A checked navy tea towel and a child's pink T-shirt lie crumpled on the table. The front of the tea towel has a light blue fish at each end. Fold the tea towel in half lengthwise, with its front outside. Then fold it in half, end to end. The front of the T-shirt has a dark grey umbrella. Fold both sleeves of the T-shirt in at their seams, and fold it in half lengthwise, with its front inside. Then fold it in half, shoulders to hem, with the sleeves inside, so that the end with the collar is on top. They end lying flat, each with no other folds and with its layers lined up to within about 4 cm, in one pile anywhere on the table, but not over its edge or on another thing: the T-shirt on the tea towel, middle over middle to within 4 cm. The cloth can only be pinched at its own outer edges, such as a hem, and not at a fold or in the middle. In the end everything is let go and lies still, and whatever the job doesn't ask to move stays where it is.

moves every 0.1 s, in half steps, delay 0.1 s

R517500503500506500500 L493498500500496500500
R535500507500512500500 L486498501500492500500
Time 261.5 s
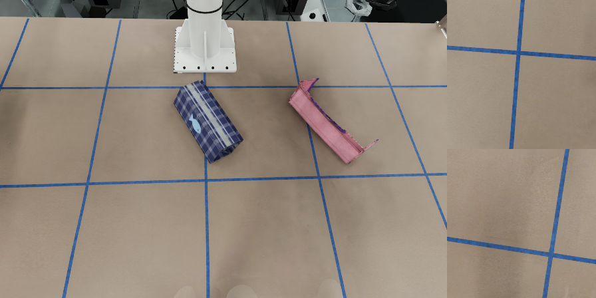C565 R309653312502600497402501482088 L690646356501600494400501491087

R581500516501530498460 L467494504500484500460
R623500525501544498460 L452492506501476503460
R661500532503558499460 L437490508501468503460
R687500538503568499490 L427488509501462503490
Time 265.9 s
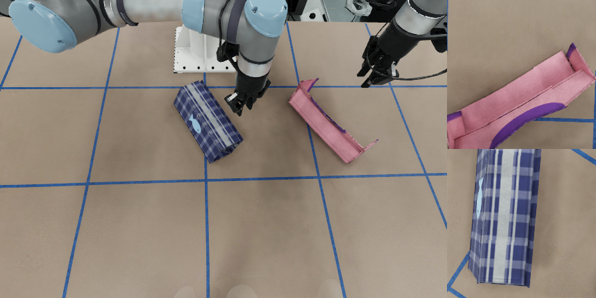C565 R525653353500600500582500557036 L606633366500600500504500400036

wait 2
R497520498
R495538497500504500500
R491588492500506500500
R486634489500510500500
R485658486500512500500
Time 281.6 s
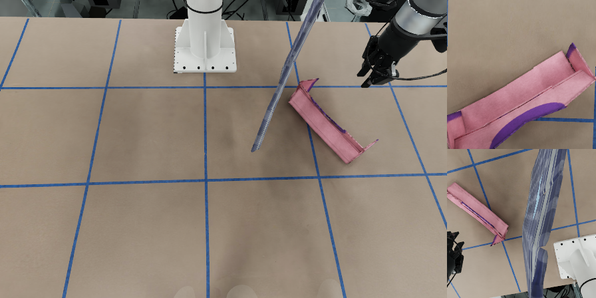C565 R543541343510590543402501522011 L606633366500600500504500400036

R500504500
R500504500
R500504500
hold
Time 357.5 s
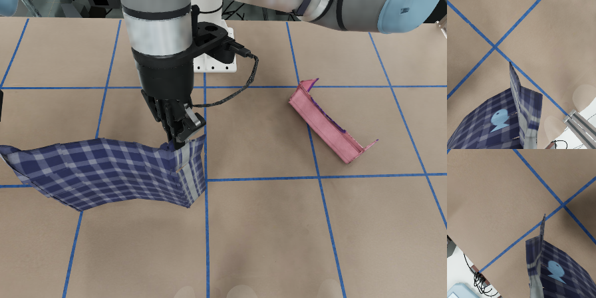C565 R407603296501596471563522574011 L486603300501595470570478432012

R497606566 L497604566501500498490
R497624582 L497624582
R497642610 L495640609
R495654632502502501490 L495654632503500499490
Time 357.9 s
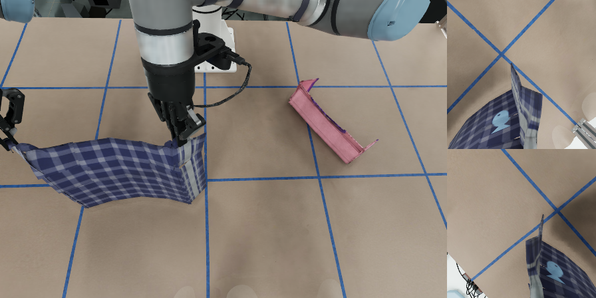C565 R407614303501596471564522574011 L486614307501596471570478432012

R495664656 L494664657
R493670674 L493670674504500500490
R492674687504500500490 L492674687
R493676694 L494678692504500500490
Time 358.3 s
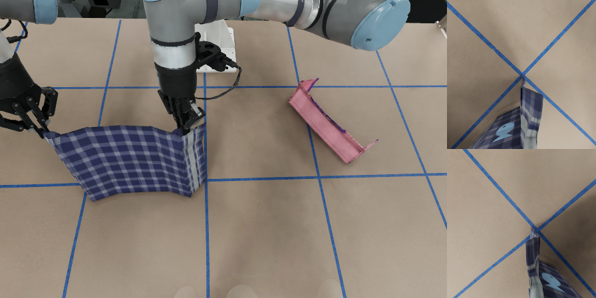C565 R406634320501596471564522573011 L485634324501596472570479432012

R491668689506490501490 L494670688507508497490
R491660681507482504490 L497662680508516495490
R489630650507454511490 L501632650509546489490
R485604622510428518490 L504604621512572484490
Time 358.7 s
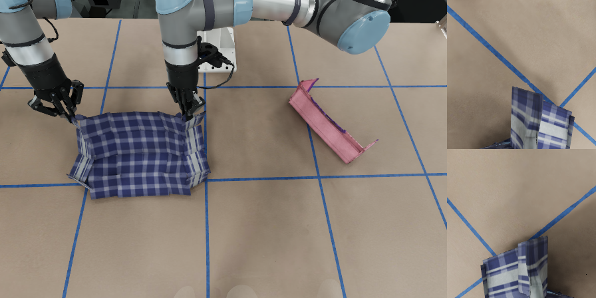C565 R405654343501596473562520576011 L484654346502597474568480429012

R484574588512402523490 L509574590513598478490
R483554567512386526490 L511554567515614474490
R487536546512396523490 L512536547513604478490
R488526532510410518490 L508524533513590482490
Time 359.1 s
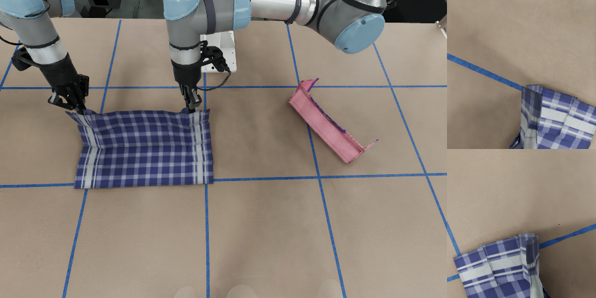C565 R404664355501598478529521593011 L485665359501598479537480409012

R490518520509438512490 L506514520509562489490
R494512513505462508490 L504508512506538494490
R496508507502480504490 L503504507502520497490
R496504502501490503490 L501502503501510498490
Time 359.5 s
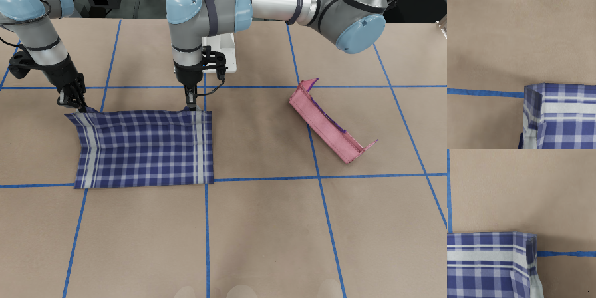C565 R403667358501598482499518598011 L486667362501598482507482402012

R498504503
R499504502
hold
hold
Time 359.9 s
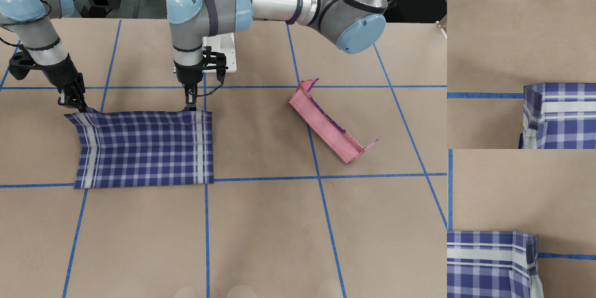C565 R402667358501598482496518598011 L486667362501598483504483402012

hold
hold
hold
hold
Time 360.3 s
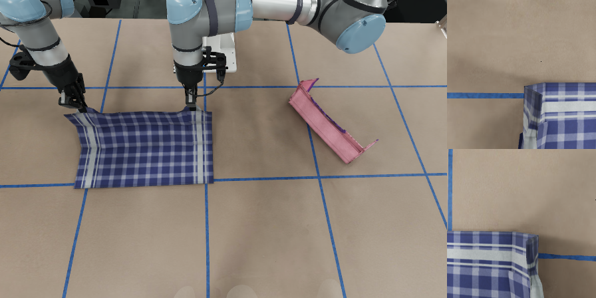C565 R402667358501598482496518598011 L486667362501598483504483402012

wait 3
R500490493503500499490 L500490493
R500480488 L501480487502500501490
R500466465509500501490 L502466462506500501490
R501456444512500500490 L506452440511500502490
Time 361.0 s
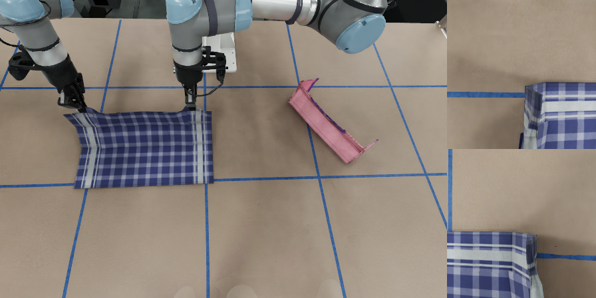C565 R402666358501598483496517598011 L486667362501599483504483402012

R504458416516500500490 L506456413516502500490
R503466394519500500490 L507464392518502501490
R505484379521500501490 L507482376521502501490
R504498369521500501490 L508498367521500501490
